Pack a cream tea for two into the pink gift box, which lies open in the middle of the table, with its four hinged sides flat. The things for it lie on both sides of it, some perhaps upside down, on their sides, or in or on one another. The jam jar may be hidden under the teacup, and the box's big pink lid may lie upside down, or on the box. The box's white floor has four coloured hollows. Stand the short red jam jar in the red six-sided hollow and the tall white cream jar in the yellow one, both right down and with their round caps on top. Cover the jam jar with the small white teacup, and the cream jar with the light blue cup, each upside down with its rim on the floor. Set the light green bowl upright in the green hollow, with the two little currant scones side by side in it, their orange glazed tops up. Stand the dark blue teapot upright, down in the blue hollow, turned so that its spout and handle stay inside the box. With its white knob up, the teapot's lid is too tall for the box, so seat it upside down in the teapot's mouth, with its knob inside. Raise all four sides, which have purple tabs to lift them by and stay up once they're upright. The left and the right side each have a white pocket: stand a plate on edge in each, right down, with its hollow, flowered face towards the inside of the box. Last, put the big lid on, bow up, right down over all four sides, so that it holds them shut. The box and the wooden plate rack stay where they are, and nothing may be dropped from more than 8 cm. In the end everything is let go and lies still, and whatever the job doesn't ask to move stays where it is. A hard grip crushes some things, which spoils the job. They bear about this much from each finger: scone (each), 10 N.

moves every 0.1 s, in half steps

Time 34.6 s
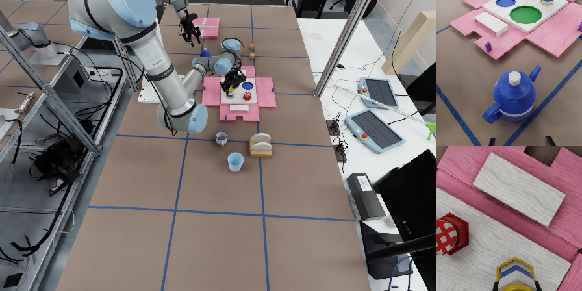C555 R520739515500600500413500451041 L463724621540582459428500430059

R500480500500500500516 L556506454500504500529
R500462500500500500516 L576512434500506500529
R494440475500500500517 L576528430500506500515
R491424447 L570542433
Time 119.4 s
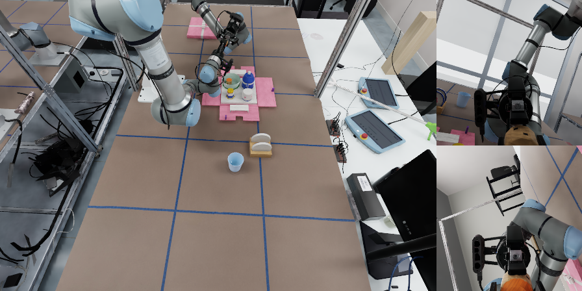C555 R510690571530500595467594510048 L510689570470500405410466528040

R500500500500500500512
R500500500500500500512
R500500500500500500514
R500500500500500500511
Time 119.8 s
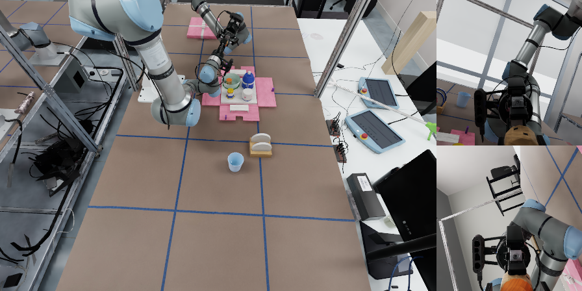C555 R510690571530500595467594510059 L510689570470500405410466528040

R500500500500500500508
R500500500500500500506
hold
hold
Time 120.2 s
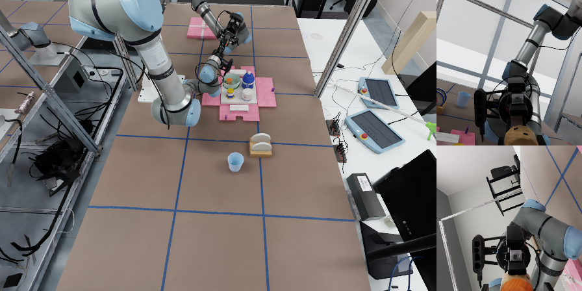C555 R510690571530500595467594510065 L510689570470500405410466528040

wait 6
R500500500500500500494
R500502500500500500494
R500500500500500500488
R500500500500500500488
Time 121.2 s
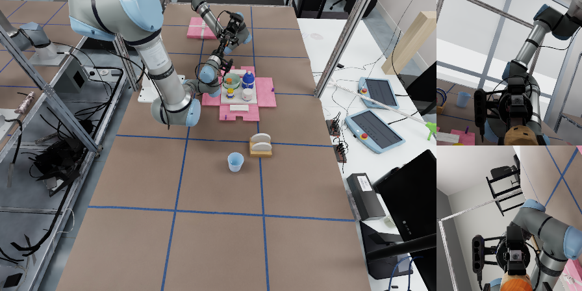C555 R510690571530500595467594510061 L510689570470500405410466528040

R500500500500500500486
R500500500500500500489
R500500500500500500492
R500500500500500500494
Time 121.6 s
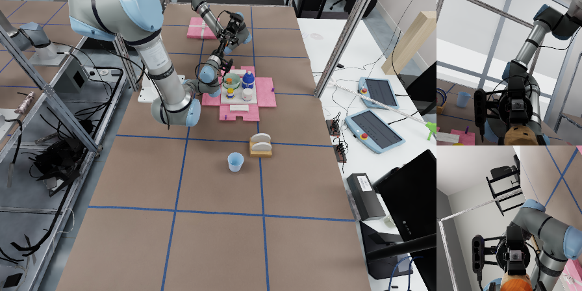C555 R510690571530500595467594510049 L510689570470500405410466528040

hold
hold
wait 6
R500500500500500500506
R502500500500500500506
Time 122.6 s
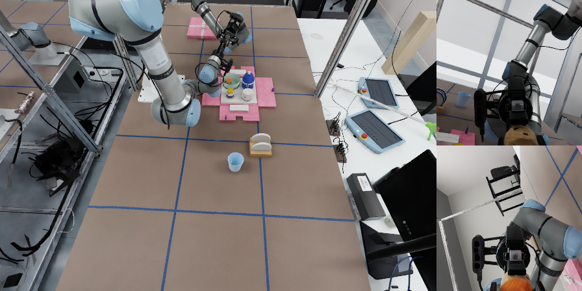C555 R510690571530500595467594510048 L510689570470500405410466528040

R500500500500500500511
R500500500500500500511
R500500500500500500514
R500500500500500500511
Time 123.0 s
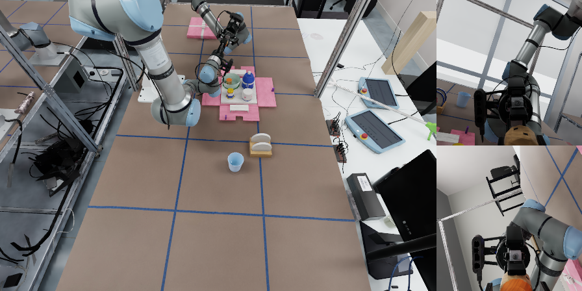C555 R510690571530500595467594510058 L510689570470500405410466528040

R500500500500500500508
R500500500500500500506
hold
hold
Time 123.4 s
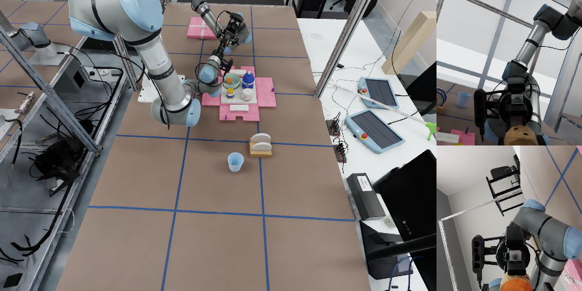C555 R510690571530500595467594510065 L510689570470500405410466528040

hold
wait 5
R502500500500500500474
R502500500500500500474
R502500500500500500474
